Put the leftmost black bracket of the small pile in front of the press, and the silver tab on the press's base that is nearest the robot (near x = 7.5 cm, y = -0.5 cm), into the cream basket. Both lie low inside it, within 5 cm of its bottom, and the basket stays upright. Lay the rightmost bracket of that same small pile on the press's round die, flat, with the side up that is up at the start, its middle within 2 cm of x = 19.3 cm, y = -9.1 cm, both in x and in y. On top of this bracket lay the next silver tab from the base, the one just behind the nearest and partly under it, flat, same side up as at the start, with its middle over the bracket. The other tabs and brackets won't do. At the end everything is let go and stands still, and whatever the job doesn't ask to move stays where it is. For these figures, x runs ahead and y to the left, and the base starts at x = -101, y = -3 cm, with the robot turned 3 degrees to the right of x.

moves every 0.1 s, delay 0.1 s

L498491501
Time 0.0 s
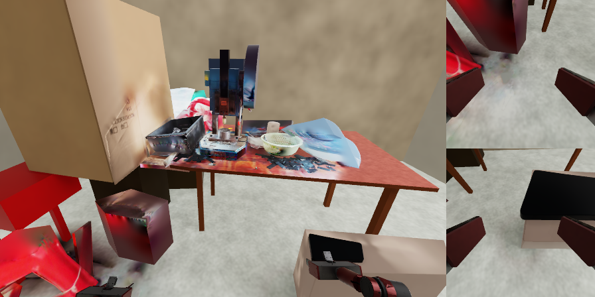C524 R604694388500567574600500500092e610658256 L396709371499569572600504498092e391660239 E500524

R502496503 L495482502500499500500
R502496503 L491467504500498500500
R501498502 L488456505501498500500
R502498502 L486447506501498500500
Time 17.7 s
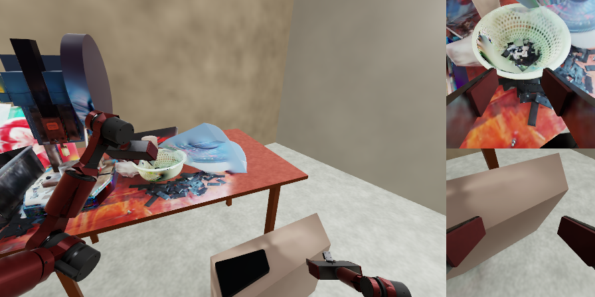C524 R607695393500567574600500500092e612659260 L424592422506576565600500490055e401601334 E500524

L463506450501497500500
L459504453501497500500
L455505457500495500500
L452505459499495500500
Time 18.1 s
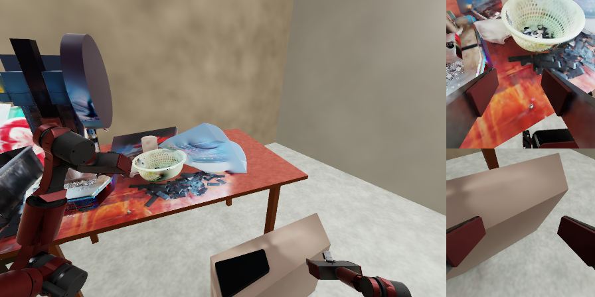C524 R607695393500567574600500500092e612659260 L408593402503574567600500496055e392612328 E500524

L450505462498495500500
L448505464498495500500
L447506467499495500500
L447507468499495500500
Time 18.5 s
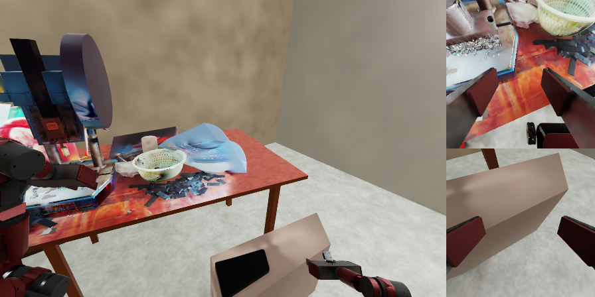C524 R607695393500567574600500500092e612659260 L386595386498576565600500503055e381616323 E500524

L446508469498497500500
L444509471498498500500
L443510473497500500495
L443511474496502500495
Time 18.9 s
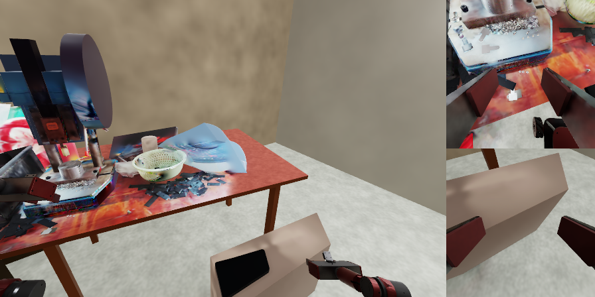C524 R607695393500567574600500500092e612659260 L366598375496577564600500506055e370619316 E500524

L442512476496502499494
L442513478497501499495
L442512479497501500494
L442513479496502500495
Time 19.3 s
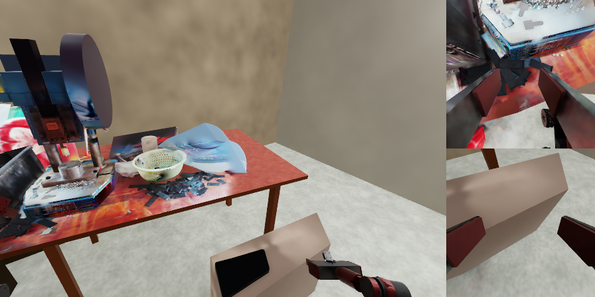C524 R607695393500567574600500500092e612659260 L342604365498581559600500503047e355620306 E500524

L446517484496501500500
L451522489496500500500
L464521494497500500500
L475517498498500500500
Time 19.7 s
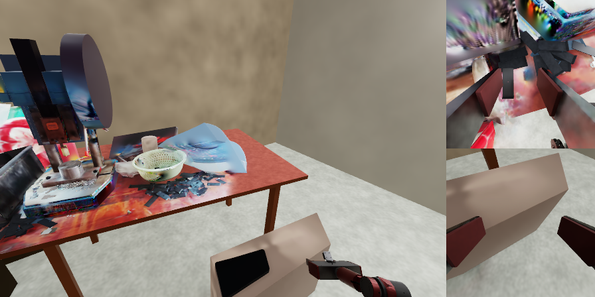C524 R607695393500567574600500500092e612659260 L319611359499584554600500501044e344620295 E500524

L488509500
L497502499
hold
hold
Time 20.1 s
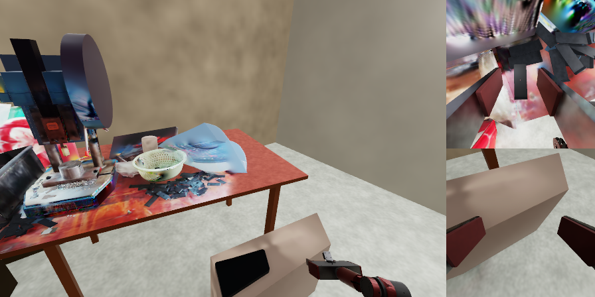C524 R607695393500567574600500500092e612659260 L313616358500585553600500501044e342621292 E500524

hold
L500508498500499499495
L500516496500497499495
L500516496500498500494
L501514497499499500495
L501511498
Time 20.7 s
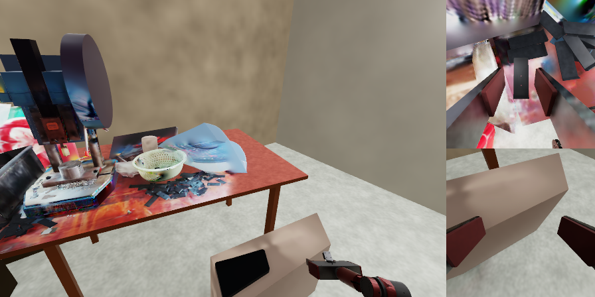C524 R607695393500567574600500500092e612659260 L313621357499585553600500503037e344625289 E500524

L500509500
L500505500500500500495
L500501500500500500495
L500500500500500500490
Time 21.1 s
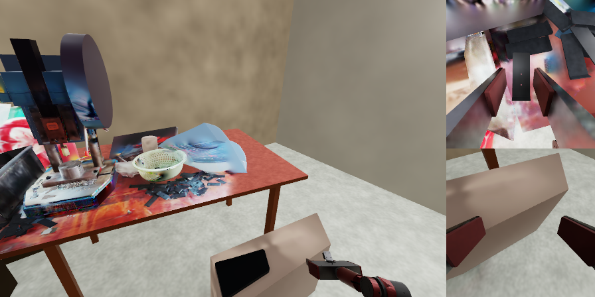C524 R607695393500567574600500500092e612659260 L313624356498585552600500504034e345626288 E500524

L500500500500500500490
L500500500500500500490
L500500500500500500490
L500500500500500500491
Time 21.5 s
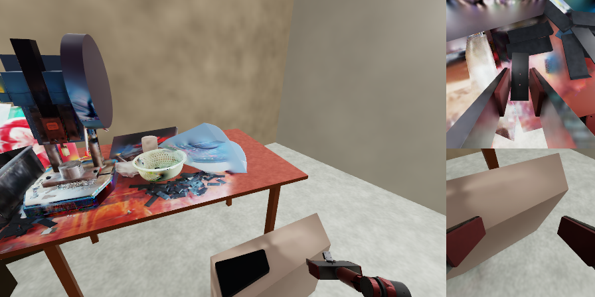C524 R607695393500567574600500500092e612659260 L313624356498585552600500504022e345627288 E500524

L500500500500500500495
L500500500500500500495
L500493500500500500495
L501486499500500500505
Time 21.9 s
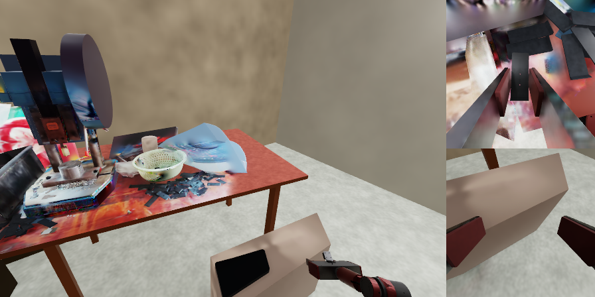C524 R607695393500567574600500500092e612659260 L313624357498585552600500504022e345626289 E500524

L507481497501499500500
L511477495502498500500
L511479495
L510483495501499500500
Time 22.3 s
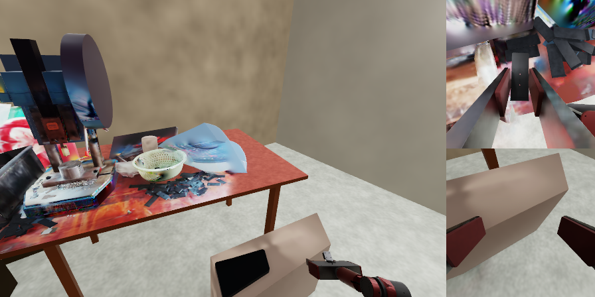C524 R607695393500567574600500500092e612659260 L316616355497584554600499506022e344623291 E500524

L505491497
L501497500
hold
hold
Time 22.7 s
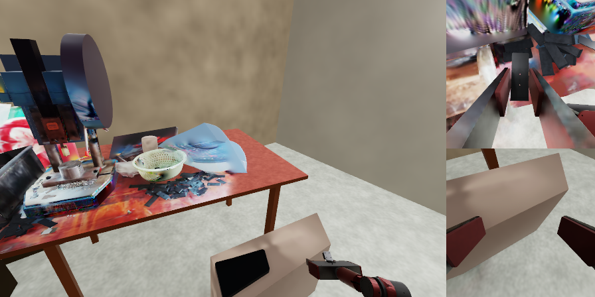C524 R607695393500567574600500500092e612659260 L318612354497584554600500506022e344622293 E500524

L509495504501499501500
L519491508502499501500
L533484515503499500500
L544479520505499500500
L551478524506499501500
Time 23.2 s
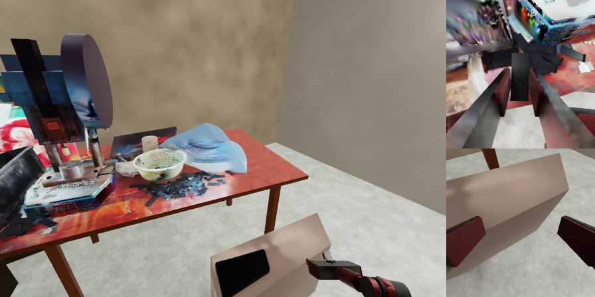C524 R607695393500567574600500500092e612659260 L328608358496582557600500508022e349621299 E500524

L555479527505499501500
L557482529504500501500
L557485529503501501500
L557489530502502500500
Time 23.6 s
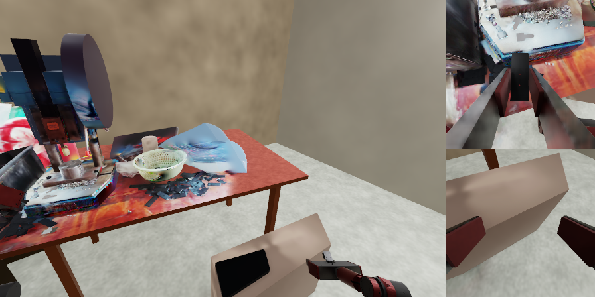C524 R607695393500567574600500500092e612659260 L348600368494578562600500510022e359619310 E500524

L557492531502502500500
L557493532503502500500
L557493532503502501500
L557494532502504501500
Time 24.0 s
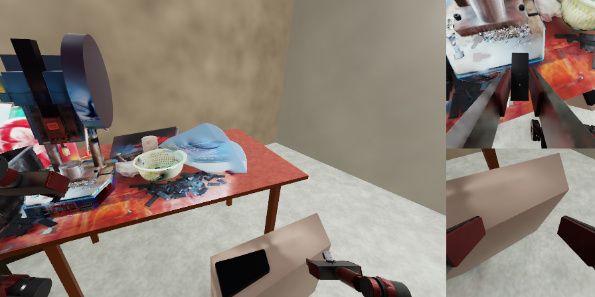C524 R607695393500567574600500500092e612659260 L375597382495576564600500507022e374617320 E500524

L557495532501505500500
L557495533501506500500
L556496534501506500500
L553496538501506500500
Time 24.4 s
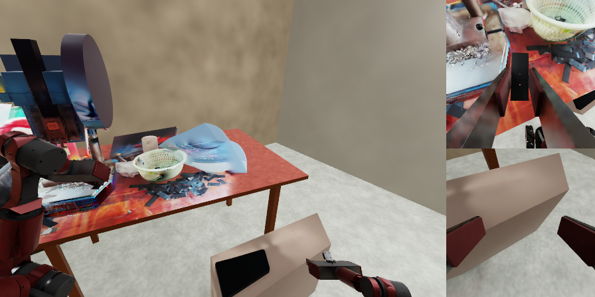C524 R607695393500567574600500500092e612659260 L399595396499575566600501500022e387614326 E500524

L550496542501506500500
L543497548499504500500
L538497552498503500500
L533497555498503500500
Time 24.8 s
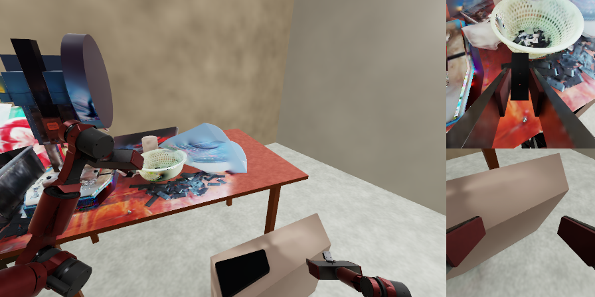C524 R607695393500567574600500500092e612659260 L418594415504576565600501493022e397606331 E500524

L529498557498503500500
L521506553496502500500
L516514549495501500500
L508523542494501500500
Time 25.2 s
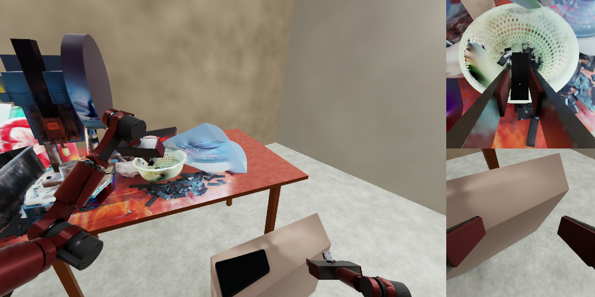C524 R607695393500567574600500500092e612659260 L429597438506579561599501490022e404591337 E500524

L502530536493501501500
L499530528494500501500
L499524521496500500500
L500519512
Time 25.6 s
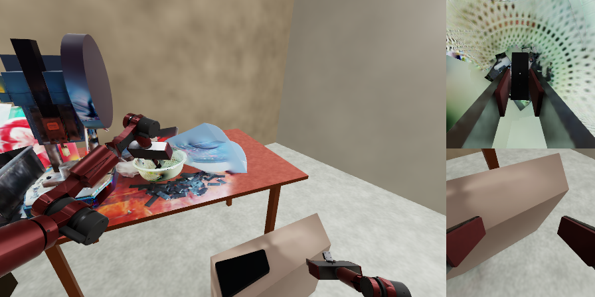C524 R607695393500567574600500500092e612659260 L430609451505584554599501489022e409577340 E500524

L500517506
L501510503500500500517
L500503501500500500517
L500499500500500500506
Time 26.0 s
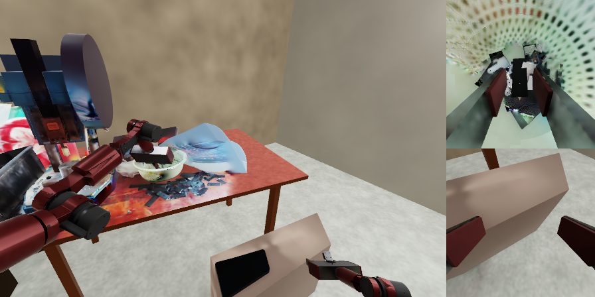C524 R607695393500567574600500500092e612659260 L430616454506585552599500489036e410573341 E500524

hold
hold
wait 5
L501491494501500500500
L501482488503500500500
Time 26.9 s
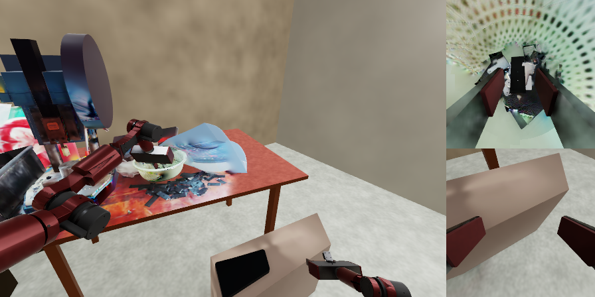C524 R607695393500567574600500500092e612659260 L431614454506585553599500489039e410575340 E500524

L501471478505500500500
L501462469506500499500
L496463459507499499500
L489468451507499500500
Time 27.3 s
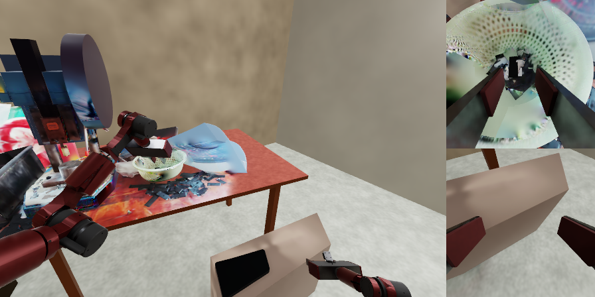C524 R607695393500567574600500500092e612659260 L432602446507581559599500488039e407585339 E500524

L481485445504498500500
L476496443502497500500
L471503444502497500500
L469504445502498500500
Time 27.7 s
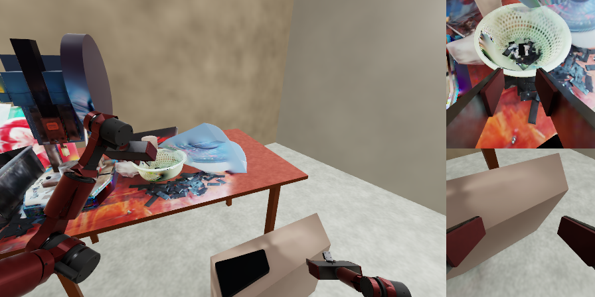C524 R607695393500567574600500500092e612659260 L425592423506576565600500491039e402600334 E500524

L467506452502492500500
L467505458502485500500
L468506463501480500500
L469506467501478500500
